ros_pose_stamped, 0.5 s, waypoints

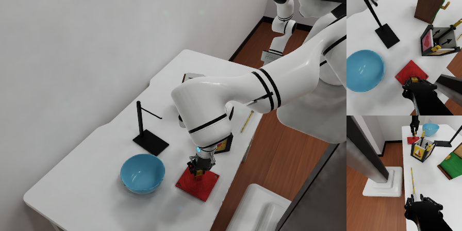R 188 -288 66, 0 50 -87, 100 1 0, 29. L 235 195 62, 11 -11 -99, -70 -72 0, 26. Camera 53 686 799, 37 -63 -68, -85 -52 1
right_pose: {position: {x: 0.1876, y: -0.2882, z: 0.0657}, orientation: {x: -0.680, y: -0.687, z: -0.182, w: 0.181}}
right_gripper: {position: 0.0291}
left_pose: {position: {x: 0.2353, y: 0.1949, z: 0.0617}, orientation: {x: 0.923, y: -0.376, z: 0.072, w: 0.032}}
left_gripper: {position: 0.0259}

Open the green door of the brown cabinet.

right_pose: {position: {x: 0.1874, y: -0.2882, z: 0.0656}, orientation: {x: -0.680, y: -0.687, z: -0.182, w: 0.181}}
right_gripper: {position: 0.0297}
left_pose: {position: {x: 0.2374, y: 0.1946, z: 0.0577}, orientation: {x: 0.923, y: -0.378, z: 0.072, w: 0.029}}
left_gripper: {position: 0.0443}
